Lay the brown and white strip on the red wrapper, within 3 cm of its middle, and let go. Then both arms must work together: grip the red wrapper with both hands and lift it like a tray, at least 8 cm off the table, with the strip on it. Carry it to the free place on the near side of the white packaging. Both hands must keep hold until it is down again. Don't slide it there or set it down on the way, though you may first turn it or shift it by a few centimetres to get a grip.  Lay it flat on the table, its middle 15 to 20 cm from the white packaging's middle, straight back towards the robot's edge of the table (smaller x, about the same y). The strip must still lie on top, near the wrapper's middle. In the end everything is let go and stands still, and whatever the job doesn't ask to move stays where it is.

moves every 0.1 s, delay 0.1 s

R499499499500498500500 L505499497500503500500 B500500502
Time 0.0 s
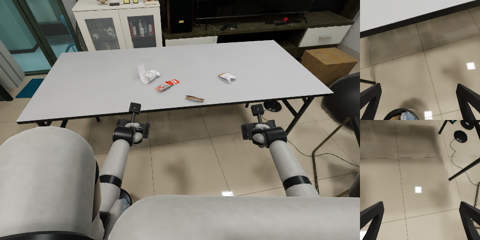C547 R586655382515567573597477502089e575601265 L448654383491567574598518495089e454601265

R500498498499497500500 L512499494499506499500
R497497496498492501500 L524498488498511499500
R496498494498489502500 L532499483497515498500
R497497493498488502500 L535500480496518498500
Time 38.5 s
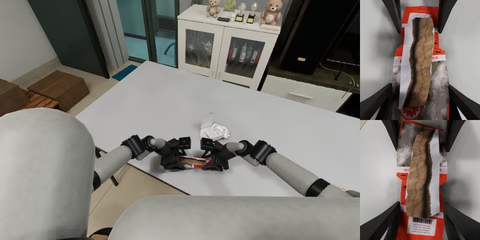C547 R522666341433574502505502600050e592593265 L504666342566575495493499400062e433589272

R500503504 L500502503
R500502503 L499502503
R500502503 L500502503
R501502503 L500502503
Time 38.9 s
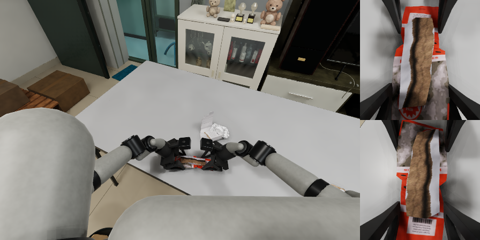C547 R521666341433574502505501600050e592593265 L503666342566575495493499400062e433589272

R501501502 L500501502
R501501502
hold
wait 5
R500501501500501500514 L500500501501500500514
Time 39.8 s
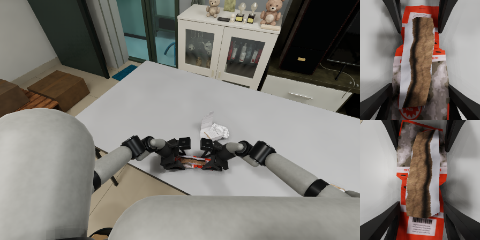C547 R521667341433574503505500600050e592594265 L503667343566575496494500400062e433589272

L501499501
R500500499499500500507 L500499499500500500507
R501499497 L498499499
R501498498499500500506 L497497499500501500506
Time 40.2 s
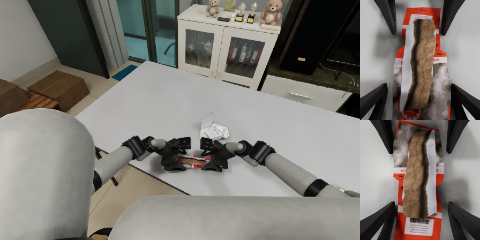C547 R521666342433574505506499600062e592594265 L504667343567575497495501400074e433590272

R501495499499500500506 L497495499500501500506
R505485498499500500508 L492485500500500500508
R509474498500499500505 L489475500500500500505
R514465498500499500507 L484467500499500501508
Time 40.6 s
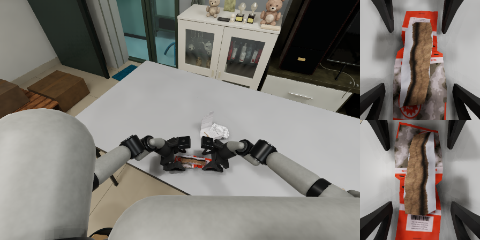C547 R522663342433574505507499600070e593592265 L503663342567574497494501400081e431588271

R518462498499499500505 L479463502499500502506
R516467499 L481467504
R512475499 L485476502
R506487497 L492489499
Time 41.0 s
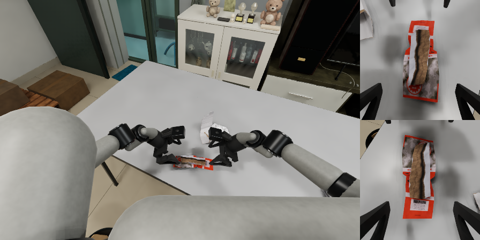C547 R528651342433574505507499600075e601587263 L498651344567574497495501400087e424581270

R502493499 L496496499
R500496499 L497498500
R500496499 L498498500
R499496499 L498498500
R499496499 L497498500
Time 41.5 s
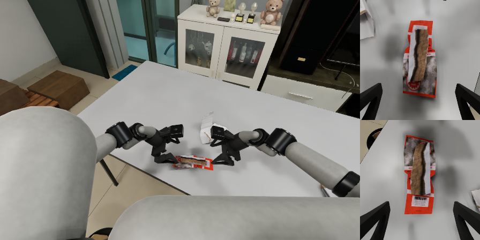C547 R529650341433574505507500600075e602585263 L497649343567575497494501400087e423580270

R500496500 L498498500
R500497500 L499498501
hold
hold
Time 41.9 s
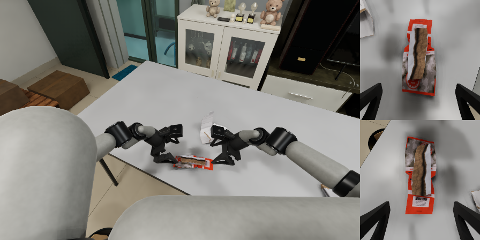C547 R529649341433574504506500600075e602585263 L496649343566575497494500400087e423580270

hold
hold
hold
hold
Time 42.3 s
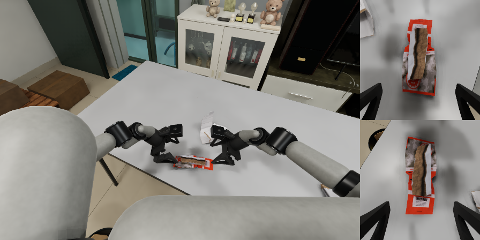C547 R529649341433574504506500600075e602585263 L496649343566575497494500400087e423579270

hold
hold
hold
hold
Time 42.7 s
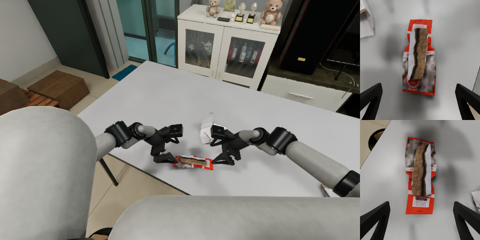C547 R529649341433574504506500600075e602585263 L496649343566575497494500400087e423579270

hold
hold
hold
hold
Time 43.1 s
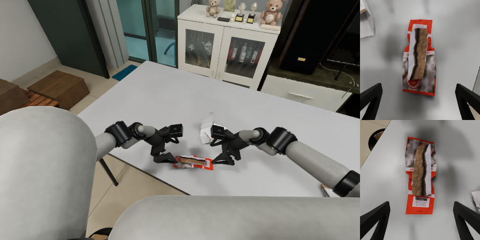C547 R529649341433574504506500600075e602585263 L496649343566575497494500400087e423579270

done
